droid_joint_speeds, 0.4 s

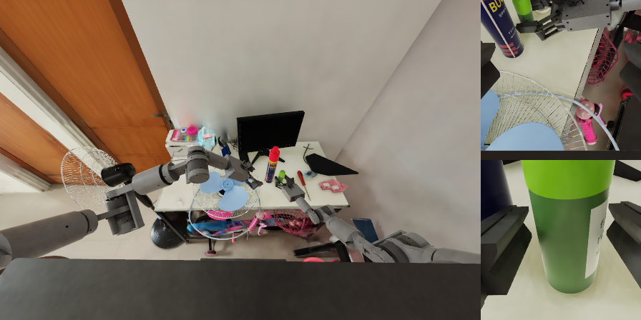R joints 113 -90 -92 -27 0 -22 10, 708 -242 40, 90 26 -35, 28 -96 0, 49. L joints 46 93 -39 -88 -29 67 -11, 540 -63 290, 25 -62 -75, -93 -37 0, 74. Torso joints 90. Base. Camera 106 2 929, 64 2 -76, 1 -100 -1

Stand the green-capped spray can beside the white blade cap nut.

[-0.55, 0.03, -0.02, -1.03, 0.07, 0.47, -0.03, 0.23, 0.00, 0.00, 0.00, 0.00, 0.00, 0.00, 0.00, 0.00, 0.000, 0.000, 0.000, 0.003]
